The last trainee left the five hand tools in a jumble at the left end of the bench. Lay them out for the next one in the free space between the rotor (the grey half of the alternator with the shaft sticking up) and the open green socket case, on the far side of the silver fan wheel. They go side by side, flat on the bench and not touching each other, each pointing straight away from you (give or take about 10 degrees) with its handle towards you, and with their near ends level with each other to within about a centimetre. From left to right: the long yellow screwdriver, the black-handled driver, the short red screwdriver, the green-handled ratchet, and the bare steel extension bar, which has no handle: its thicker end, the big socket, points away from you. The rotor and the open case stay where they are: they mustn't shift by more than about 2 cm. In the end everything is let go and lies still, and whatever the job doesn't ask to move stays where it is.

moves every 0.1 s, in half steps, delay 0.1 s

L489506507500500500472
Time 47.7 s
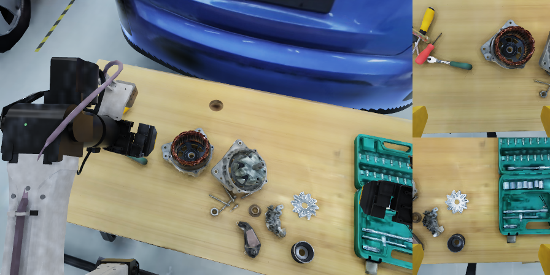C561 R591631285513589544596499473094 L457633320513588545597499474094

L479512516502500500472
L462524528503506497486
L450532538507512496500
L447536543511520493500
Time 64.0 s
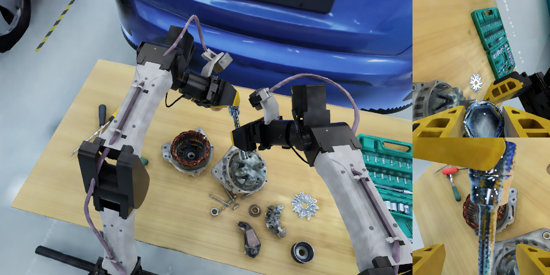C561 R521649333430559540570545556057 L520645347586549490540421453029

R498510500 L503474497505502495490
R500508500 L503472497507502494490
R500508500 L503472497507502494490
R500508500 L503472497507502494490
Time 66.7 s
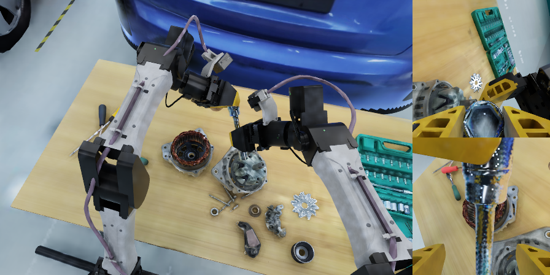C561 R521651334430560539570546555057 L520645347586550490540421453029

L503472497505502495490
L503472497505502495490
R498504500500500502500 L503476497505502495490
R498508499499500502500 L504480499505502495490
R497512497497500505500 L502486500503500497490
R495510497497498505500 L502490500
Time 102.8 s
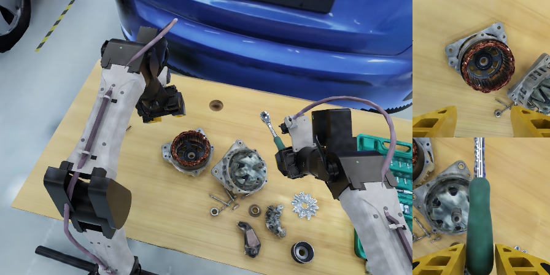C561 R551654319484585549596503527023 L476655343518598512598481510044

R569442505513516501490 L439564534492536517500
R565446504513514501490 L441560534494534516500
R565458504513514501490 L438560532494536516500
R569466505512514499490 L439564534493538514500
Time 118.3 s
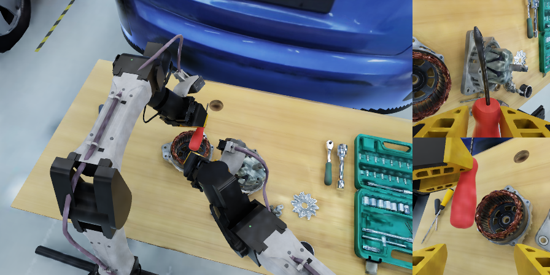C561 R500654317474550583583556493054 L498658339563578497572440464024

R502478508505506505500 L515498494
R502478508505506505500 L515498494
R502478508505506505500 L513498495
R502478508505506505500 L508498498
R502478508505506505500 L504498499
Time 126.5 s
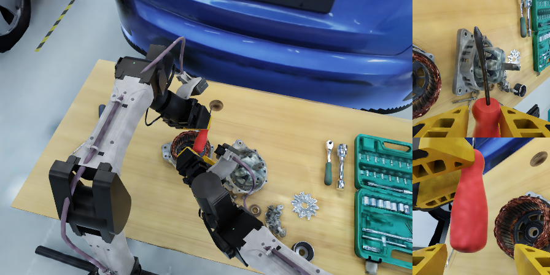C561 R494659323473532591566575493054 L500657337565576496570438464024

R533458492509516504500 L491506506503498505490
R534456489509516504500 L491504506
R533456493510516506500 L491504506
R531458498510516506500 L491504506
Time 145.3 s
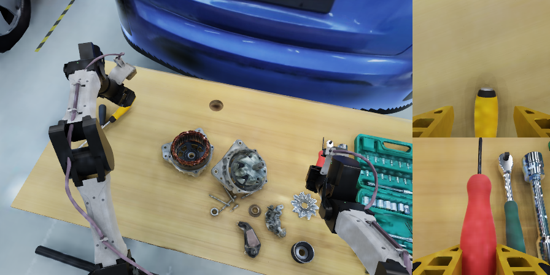C561 R584691324521570568596500471021 L429698393519591537585504447049

R493506496
R493506496
R493506496
R491506496
R489520497 L499512502
R491534498 L500524500502502500500
R489548499500498502490 L501538496
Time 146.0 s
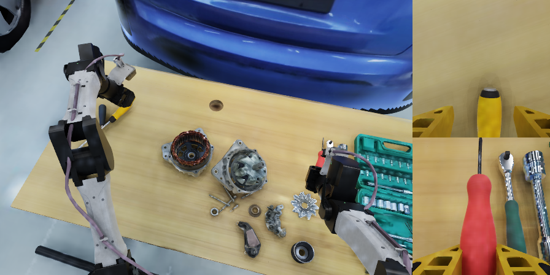C561 R584692324520570569596500471021 L428698394518590539585506447049

R487548497 L503544487497504497500
R486538495 L502528491
R485530498 L504524491
R486524502501496504490 L504520493501502496500
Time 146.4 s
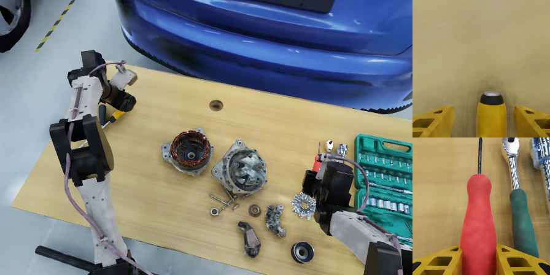C561 R584700324520570569596500471021 L428704393518591538584506446049

R486524502 L506520492500504494500
R487518499 L508512492500504494500
R487516499 L507506496502504493500
R488514501 L509508494500502494500
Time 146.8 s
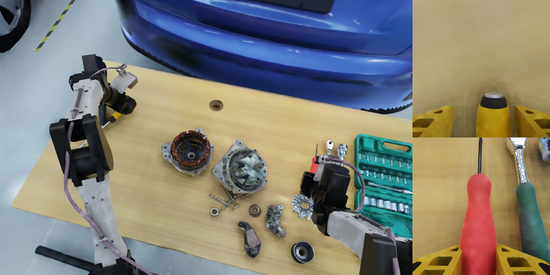C561 R583703324519570569596501472021 L427707393518590539584507446049

R487512499 L511504493500502494500
R487510497 L511502493500502494500
R494502500 L507498494502502493500
R501498504 L504496493504502493500
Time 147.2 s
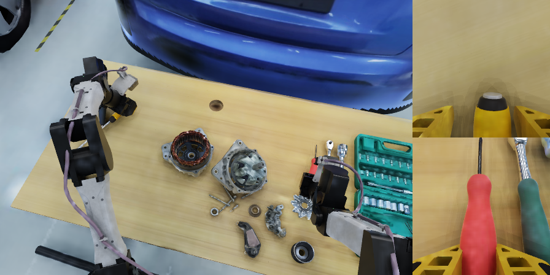C561 R583704324519570569596501472021 L427709393519590539584506445049

L504492493505500495500
R497498505 L506488492
R499498504 L506490490
R499498504 L506490490
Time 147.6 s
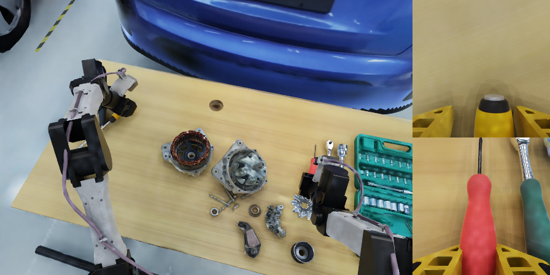C561 R583704324518570569596502473021 L427710393520589541584506445049

R499498504 L506488490
R501498504 L506490490
R501498504 L506490490
R501496504 L506490490
R501498504 L506488490
R501498504 L506490490
R501498504 L504490493
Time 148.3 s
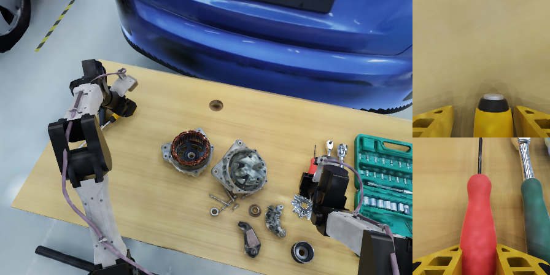C561 R583704324518570569596502473021 L427710393520589541583506445049

R501496504 L504490493
R501498504 L504490493
R501496504 L504490493
R501496504 L504490493
R501496504 L504490493
R501496504 L505490495
R501496504 L503490497
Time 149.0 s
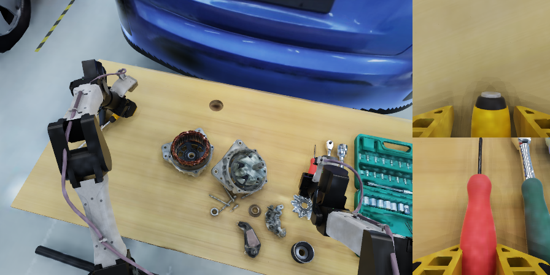C561 R583704324518570569596502473021 L428710392520589541584506445049

R501496504 L502490500
R501496504 L502490500
R501496504 L502490501
R501496504 L500490502
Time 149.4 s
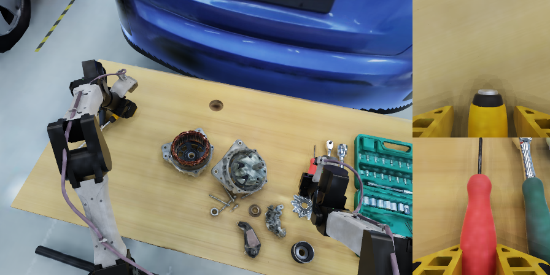C561 R583704324518570569596502473021 L428710392521589540584505445049

R501496504 L501488504
R501496504 L501488504
R501496504 L501488504
R501496504 L501488504
R501496504502498500514 L501488504502502500460
R501496504502498500514 L501490504502502500460
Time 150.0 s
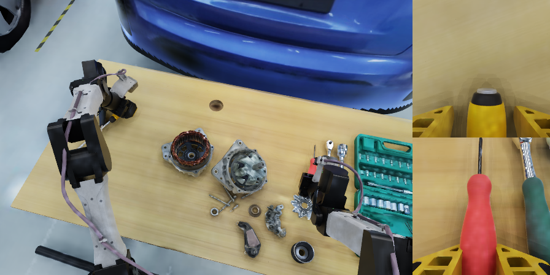C561 R583704324517570569596502473021 L428710391521590539584504445037

R501496504502500500512 L500488508504500499474
R501496504 L499488511504500501480
R501496504 L499486511504500501479
R501496504 L499486511504500501479
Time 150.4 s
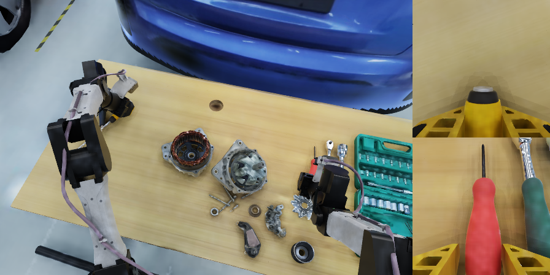C561 R583704324517570569596502474033 L428710391521590539584504445021

R501484504 L499472511
R501474504 L499456511
R500452502 L499424513506500500490
R501428506 L499396521511500501490
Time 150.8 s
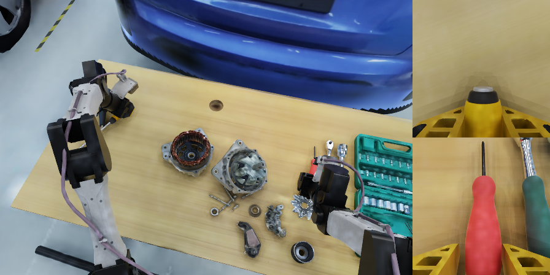C561 R583705323517572567596502474033 L429710388522591535584501445022

R501394512514498497500 L524368523515498500490
R502380514518494497500 L549350522514496498490
R498390509520488497520 L568362514511492493490
R495408505522484496520 L585380515510490489490
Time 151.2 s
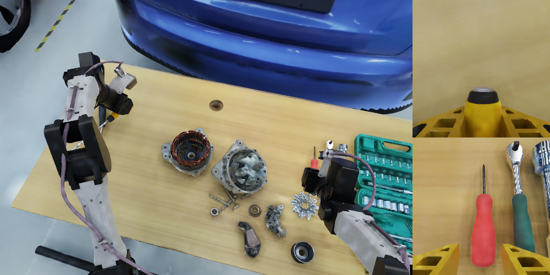C561 R583692323516570569597502475038 L432699385524592530585495447022

R489424499520480497509 L587404509505488486490
R486436493520478497500 L587420502502484483490
R483444490520476497500 L587424502505482480490
R482454486518476497500 L589424500505482478490
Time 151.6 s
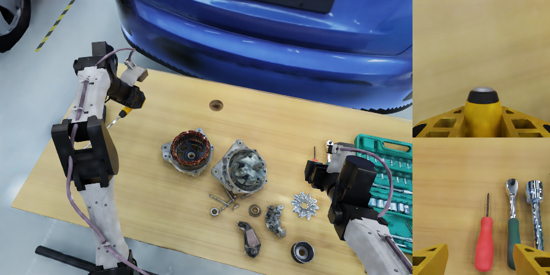C561 R583680325511562578598503483053 L444691383527593527587488453022

R476464479516474498500 L595432492497484474490
R473466474516474498500 L596442488491484471490
R473470476516476498500 L586452490489486474490
R473470474516476498500 L588444498495486474490
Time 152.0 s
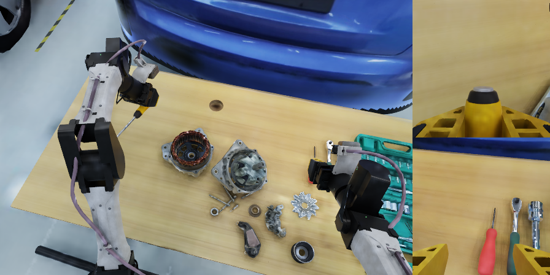C561 R582672323504553584600503494053 L457686378534592522590476462022

R470472473516474498500 L593438501499486473490
R470474473516474498500 L596438494499486471490
R465470470518474499500 L597434485493486471490
R462468466518472499500 L597434475486486471490
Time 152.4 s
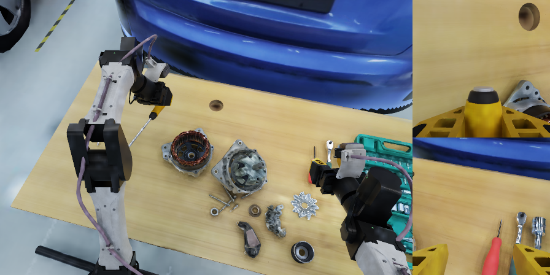C561 R579665321494544590600501506053 L471682374542589517589463473022

R465476468514476498500 L582442481487488474490
R465476468516474498500 L581436485489488474490
R462478464518472497500 L584430480487486474490
R465484468514476498500 L574436483490490476490
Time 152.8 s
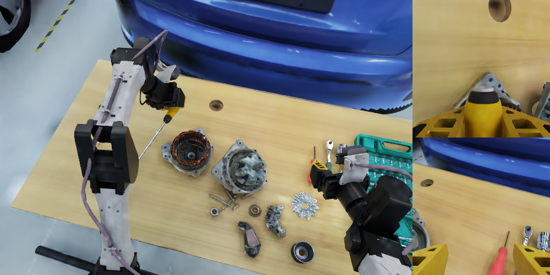C561 R576659318486536592599499516053 L481680368548587508587453484022

R460482465516474500500 L576432476488490476490
R457482462518472499500 L577428470485488475490
R461490462515476500500 L568432476490490476490
R459490461514474498500 L570428467488490476490
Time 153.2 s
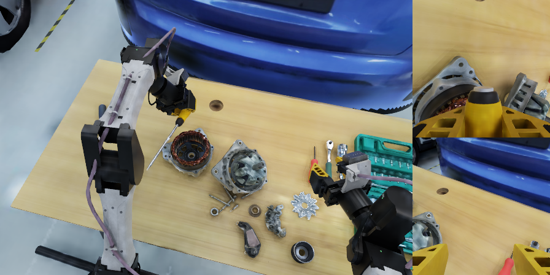C561 R572654314474525593596495528053 L491676361555584498584445498022

R457488460516474498500 L569424455483490475490
R461492462514476498500 L560430460486492477490
R459492461515474500500 L559432450481492476490
R458494457516474500500 L559440439476490477490
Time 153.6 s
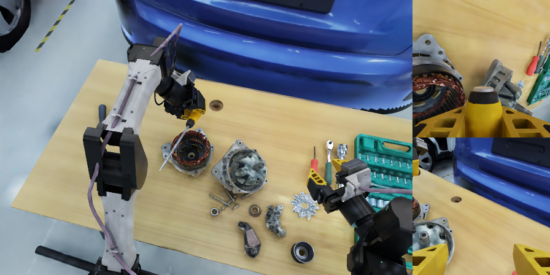C561 R568650310466518592593491536053 L498670355560579493580440507022

R461498461513476501500 L552448447478492479490
R458496459513476501500 L553444441476492479490
R456494458515474500500 L551440433474492478490
R461498461510478499500 L543444443478492479490
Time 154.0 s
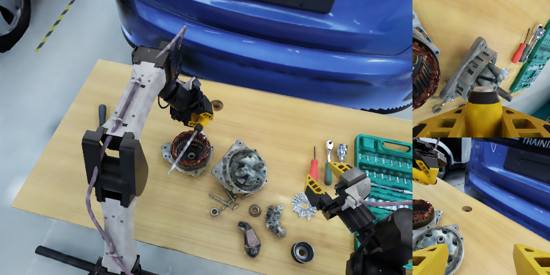C561 R564646306456509589588485545053 L503665346565574485576438521022

R460498459511476501500 L547440440476492479490
R458496457515474500500 L547440434472492478490
R463502462509478502500 L545448441477494481490
R461504461507476504500 L546446439474492480490
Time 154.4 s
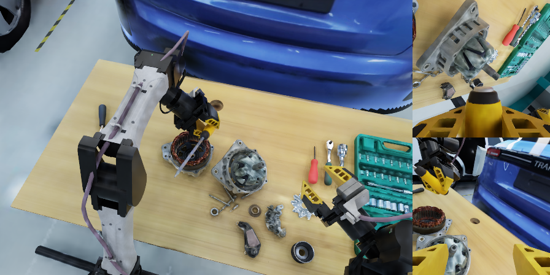C561 R559642301446500584582477553053 L508660335570568477571438534022

R458500459509476504500 L547442432470492481490
R464504464505478505500 L541446442475492482490
R462504464504478507500 L546446439473492482490
R459502463506476507500 L547446432468492481490
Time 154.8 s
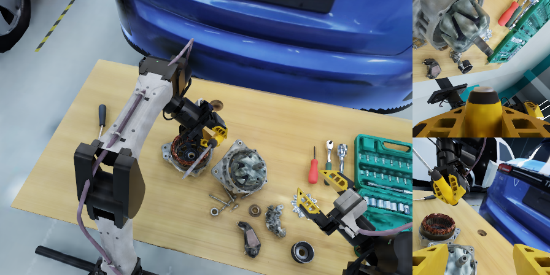C561 R554639297437493578575468558053 L512655325573561470567441545022

R463510468500478508500 L545452441471494483490
R457512470496478509500 L549452440470494487490
R451508469498476509500 L549452436467492492490
R458508474496480507500 L543458443472494495490
